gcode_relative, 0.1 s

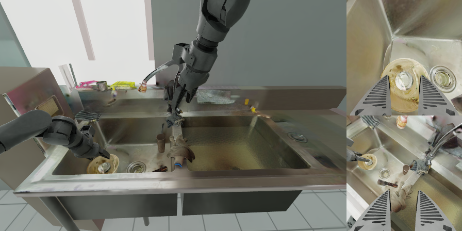R 552 -4 235, 39 21 -90, 67 -74 11, 69. L 578 419 -101, 46 4 -88, 10 -100 1, 78. Base. Camera 45 27 474, 86 0 -50, 1 -100 1

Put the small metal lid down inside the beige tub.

M2
